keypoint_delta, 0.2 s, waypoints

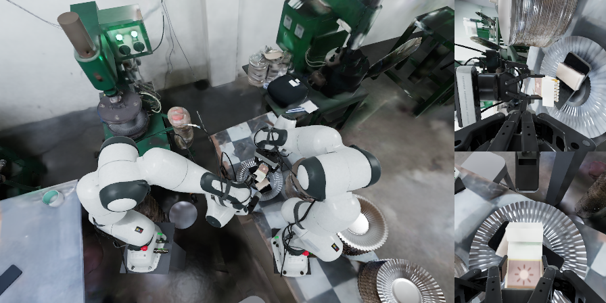R 197 1162 528, -24 91 -34, -81 1 58, 55. L 141 1079 464, 54 43 72, -26 90 -34, 0. Camera 1245, 1 87 49, 100 -1 0

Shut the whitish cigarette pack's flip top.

R493494486465503528531501481 L515505508499507495502499498
